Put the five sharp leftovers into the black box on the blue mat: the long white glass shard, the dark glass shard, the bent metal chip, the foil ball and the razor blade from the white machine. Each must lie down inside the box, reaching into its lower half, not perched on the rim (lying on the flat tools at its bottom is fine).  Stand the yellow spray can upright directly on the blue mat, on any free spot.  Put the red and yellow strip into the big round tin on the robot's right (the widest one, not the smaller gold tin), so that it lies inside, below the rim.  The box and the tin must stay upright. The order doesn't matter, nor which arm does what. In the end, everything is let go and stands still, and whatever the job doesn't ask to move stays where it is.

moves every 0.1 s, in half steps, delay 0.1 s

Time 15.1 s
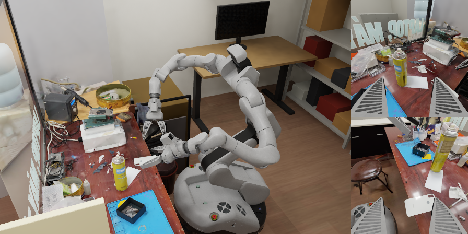C534 R465783611500571429400499499119e505727742 L459761547419552527533502594119e608731525 E500527

B506503499
hold
hold
hold
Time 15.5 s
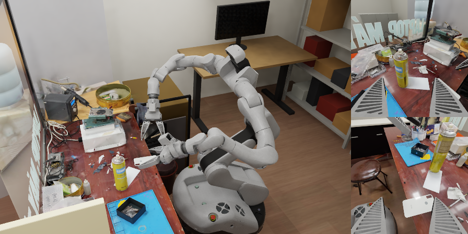C534 R463783611500571429400499499119e503727741 L457761546419552527533502594119e606731524 E500527

hold
L490506499500500500485
L480510499500500500485
L471508494500500500493
L469504491
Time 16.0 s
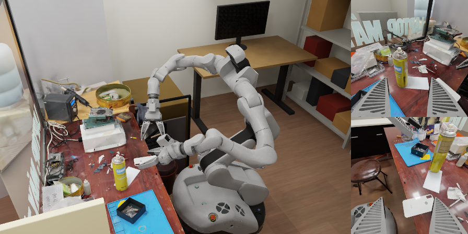C534 R463783611500571429400499499119e503727741 L455763547420553528533500594103e604731523 E500527

L467502491
L469504491
L469504491e483490493
L469506491e481490493
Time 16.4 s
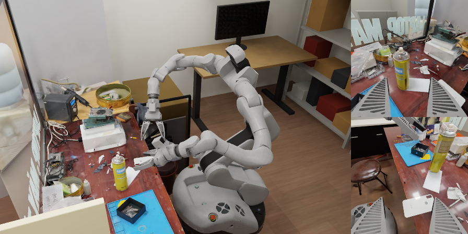C534 R463783611500571429400499499119e503727741 L449766546420554528533500594103e599730522 E500527

L471504494
L470504496
L469504493
L469504493
